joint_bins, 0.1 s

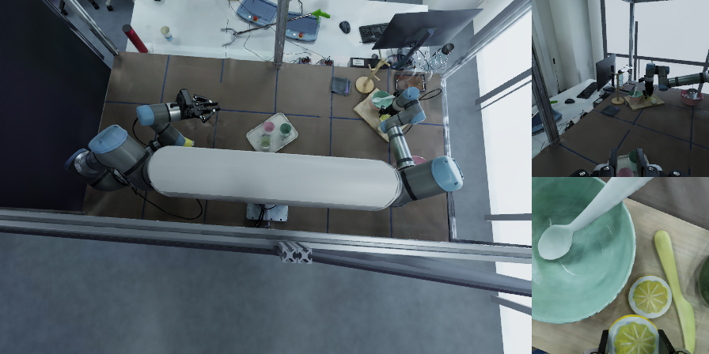R joints 75 -77 66 -64 132 43, 593 -743 63, 0 0 -100, -37 -93 0, 55. L joints -61 -87 -141 -152 -123 -30, 356 268 556, 41 -80 -44, -89 -45 0, 24. Camera -145 16 1581, 18 1 -98, 6 -100 1

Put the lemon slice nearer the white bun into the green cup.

129 128 130 126 128 127 45 128 128 128 128 128 128 70
